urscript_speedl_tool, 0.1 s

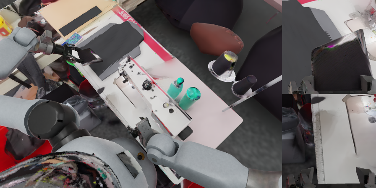R -34 838 168, -33 81 48, 82 0 57, 66. L -330 849 552, 68 71 17, 24 -1 -97, 67. Camera 1069, 0 94 35, 100 0 0

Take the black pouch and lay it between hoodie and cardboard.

speedl(in_tool([0.000, 0.000, 0.000, 0.00, 0.00, 0.00]), a=5) # right
rq_move(88) # right
speedl(in_tool([-0.006, -0.082, -0.006, 0.21, 0.00, -0.23]), a=5) # left
rq_move(153) # left
